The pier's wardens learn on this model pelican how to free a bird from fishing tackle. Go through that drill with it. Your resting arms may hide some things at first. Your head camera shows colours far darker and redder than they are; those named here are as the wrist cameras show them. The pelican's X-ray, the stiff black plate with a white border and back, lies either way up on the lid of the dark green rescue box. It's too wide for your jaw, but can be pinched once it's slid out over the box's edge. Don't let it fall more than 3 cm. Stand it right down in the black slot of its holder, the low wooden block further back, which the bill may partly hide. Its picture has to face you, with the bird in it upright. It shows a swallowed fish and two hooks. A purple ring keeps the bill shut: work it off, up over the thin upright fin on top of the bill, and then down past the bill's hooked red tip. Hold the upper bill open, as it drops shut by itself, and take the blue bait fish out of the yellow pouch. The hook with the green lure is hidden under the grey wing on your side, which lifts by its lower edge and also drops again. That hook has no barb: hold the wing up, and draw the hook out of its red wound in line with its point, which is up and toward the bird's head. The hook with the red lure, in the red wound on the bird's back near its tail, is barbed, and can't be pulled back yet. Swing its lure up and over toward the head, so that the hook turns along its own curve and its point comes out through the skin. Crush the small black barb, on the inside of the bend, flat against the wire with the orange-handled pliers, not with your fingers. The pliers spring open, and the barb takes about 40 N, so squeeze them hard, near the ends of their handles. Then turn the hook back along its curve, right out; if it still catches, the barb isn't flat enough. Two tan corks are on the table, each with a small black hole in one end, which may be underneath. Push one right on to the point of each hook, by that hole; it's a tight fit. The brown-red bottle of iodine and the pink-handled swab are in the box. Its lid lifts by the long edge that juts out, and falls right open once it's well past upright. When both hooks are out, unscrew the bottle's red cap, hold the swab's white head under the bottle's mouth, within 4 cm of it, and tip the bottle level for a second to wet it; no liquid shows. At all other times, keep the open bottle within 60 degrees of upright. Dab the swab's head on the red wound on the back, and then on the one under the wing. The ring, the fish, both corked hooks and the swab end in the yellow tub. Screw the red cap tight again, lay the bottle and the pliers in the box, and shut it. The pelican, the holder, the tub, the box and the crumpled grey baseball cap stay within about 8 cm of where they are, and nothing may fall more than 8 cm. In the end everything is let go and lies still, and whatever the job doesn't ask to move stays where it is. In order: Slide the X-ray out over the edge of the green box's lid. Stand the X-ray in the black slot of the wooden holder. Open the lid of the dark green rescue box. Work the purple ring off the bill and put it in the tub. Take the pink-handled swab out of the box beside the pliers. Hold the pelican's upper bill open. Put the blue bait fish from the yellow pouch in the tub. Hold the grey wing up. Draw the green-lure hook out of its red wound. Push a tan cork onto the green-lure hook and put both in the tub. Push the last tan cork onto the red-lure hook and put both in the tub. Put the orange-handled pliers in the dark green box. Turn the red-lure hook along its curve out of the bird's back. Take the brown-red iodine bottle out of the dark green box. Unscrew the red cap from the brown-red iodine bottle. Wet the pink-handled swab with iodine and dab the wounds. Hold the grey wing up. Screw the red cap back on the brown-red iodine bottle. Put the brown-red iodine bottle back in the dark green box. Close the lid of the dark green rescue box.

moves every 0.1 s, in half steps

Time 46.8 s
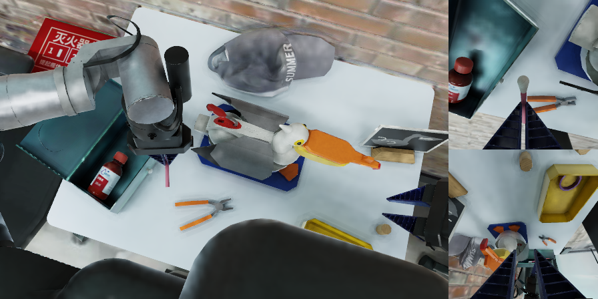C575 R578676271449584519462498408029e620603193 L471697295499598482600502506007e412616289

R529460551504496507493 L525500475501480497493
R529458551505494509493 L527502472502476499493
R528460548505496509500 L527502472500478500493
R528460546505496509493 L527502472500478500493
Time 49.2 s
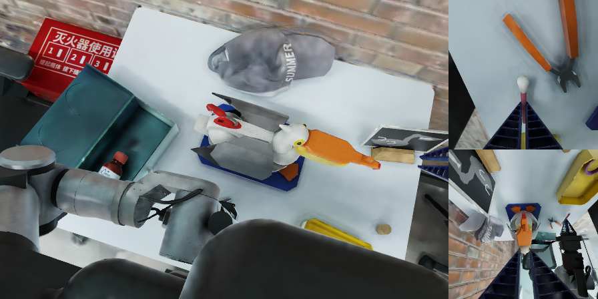C575 R587661287439576520468500405016e619608210 L504714257517598495530499595007e425645273

L501530497
L500518500498500501515
L500506500500500500515
L501500502500498500511
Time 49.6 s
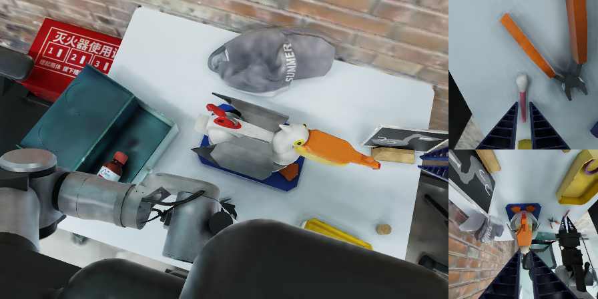C575 R587661287439576520468500405016e619608210 L504717257516599495530500595020e425646272

hold
hold
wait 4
L500470500
L500440500
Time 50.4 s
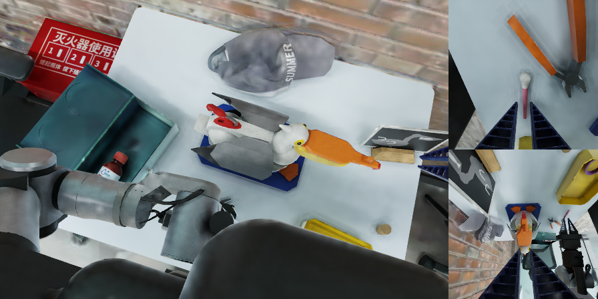C575 R587661287439576520468500405016e619608210 L504715256515599494529501596021e425646273

L506426504
L504428505e511490520
L503438503
L505466503509546495500
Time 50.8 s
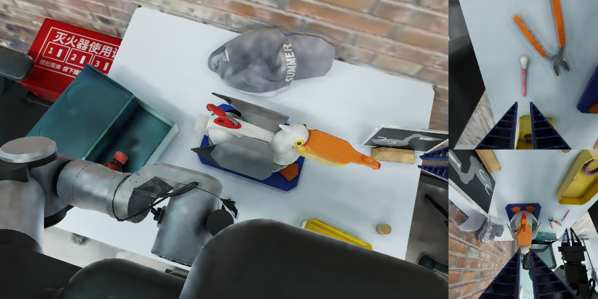C575 R587661287439576520468500405016e619608210 L504700257516599494536499593021e428643278

L503490503516592493500
L499500504519602494500
L499500503520602496500
L499500503518600496500
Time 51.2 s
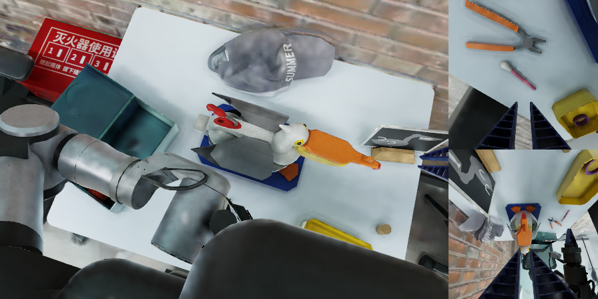C575 R587661287439576520468500405016e619608210 L504699257517598495586488550021e431635286

L499502503517600494500
L499502504519600494500
L499500503518602496500
L499500503518602496500e523476520
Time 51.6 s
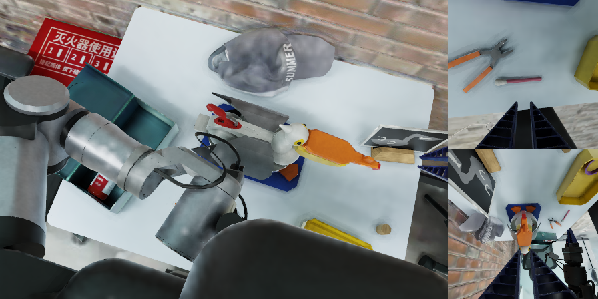C575 R587661287439576520468500405016e619608210 L504699257517598494591483463021e436626294

L501500504519600494500e521482512
L500502500517600494500
L503500501517602494500
L522488516511564490500
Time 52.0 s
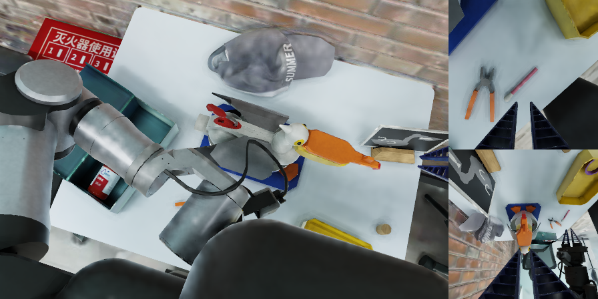C575 R587661287439576520468500405016e619608210 L505699257518598494543487411021e441621297

L545476529504526486500e502482508
L557472540503514484500e497486505
L537482524503508489500
L535478524503510489500
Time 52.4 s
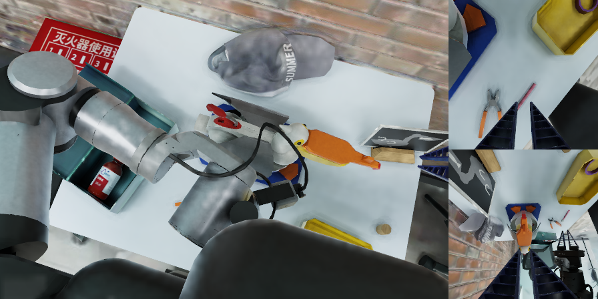C575 R587661287439576520468500405016e619608210 L514694262526596493531485406021e442618298

L547468529503516484500
L556460536505514482500
L533476523503508491500
L533474523503510491506
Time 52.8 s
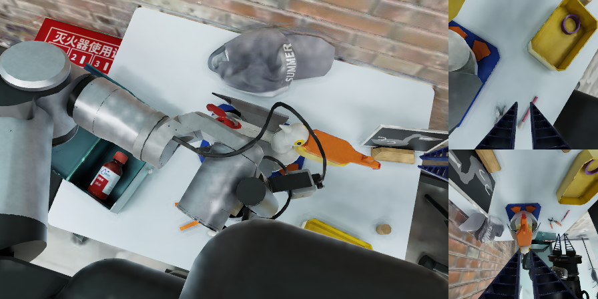C575 R587661287439576520468500405016e619608210 L522688267534594492520485403022e442614300

L546464525504516486506
L555456535505516482500
L535474522503510489500
L533474525503508491500
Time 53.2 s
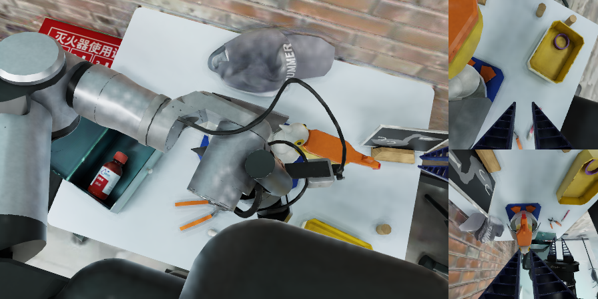C575 R587661287439576520468500405016e619608210 L531682272542590490509485401026e443611301

L546464525504514486500
L557456532506516481500e507496502
L534474520503510489500e504502499
L534476520501510489500
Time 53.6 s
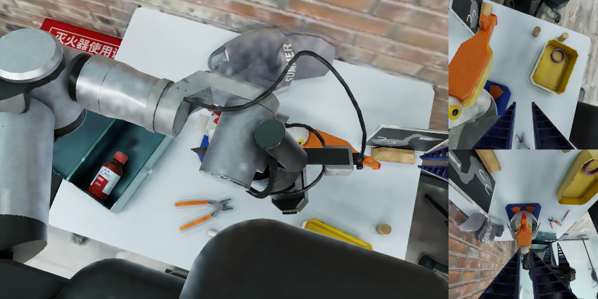C575 R587661287439576520468500405016e619608210 L539675277549586488497487401026e444610301

L547470529503516484500
L556462536506516481500
L535478522503508491500
L536486526503508489506
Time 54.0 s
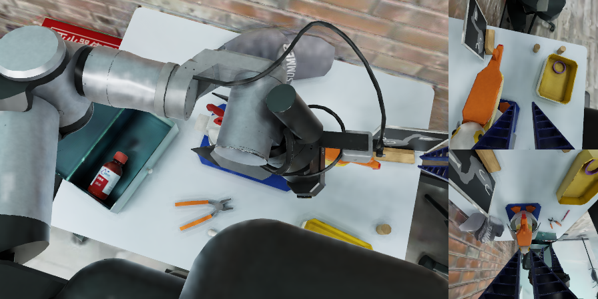C575 R587661287439576520468500405016e619608210 L547670282555582485488490401026e446609302

L549486534505516484506
L553486540503514484500
L533492525501508491500
L526500523504506492500
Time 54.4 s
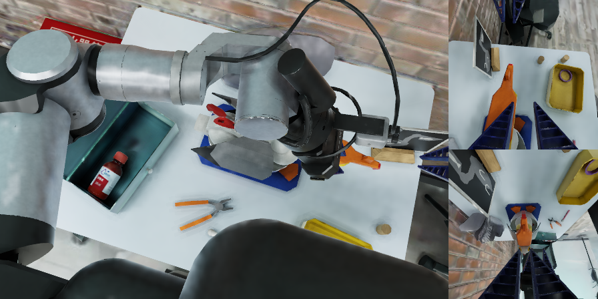C575 R587661287439576520468500405016e619608210 L557668288562576481476495403031e450610301

L528504522503508491500
L526504521501506491500
L521504518502504493500
L520504515500504494500e511518494
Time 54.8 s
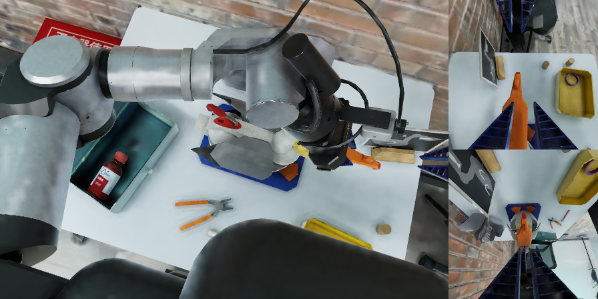C575 R587661287439576520468500405016e619608210 L561669292565574479471498404031e452612300

L514502512501504496500e511516494
L510502511
L511502509501502496500
L511502509501504496500
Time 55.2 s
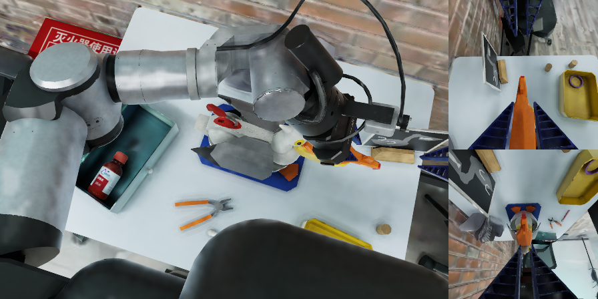C575 R587661287439576520468500405016e619608210 L564669294566571478469499405031e454615299

L511502509501504496500
L508500506
L503500503
hold
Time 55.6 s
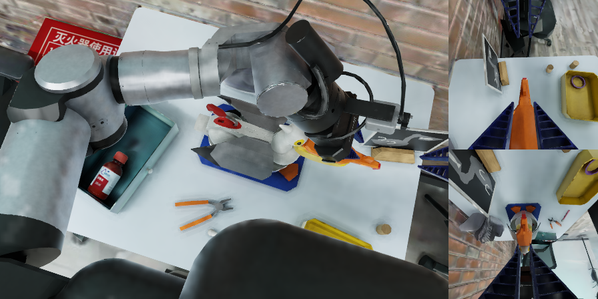C575 R587661287439576520468500405016e619608210 L565670295567571477467500405031e456616299

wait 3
L515516495500500500496
L530532488
L532544483501500502491
L532544488501500502493
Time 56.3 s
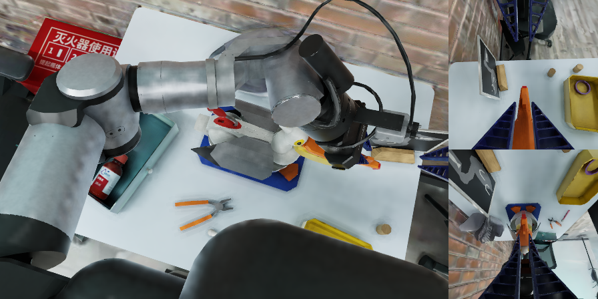C575 R587661287439576520468500405016e619608210 L571675292567570477467500405024e461618297

L516526493501500502474
L501510502500500500477
L497502503502500499491
L496504501501500502494
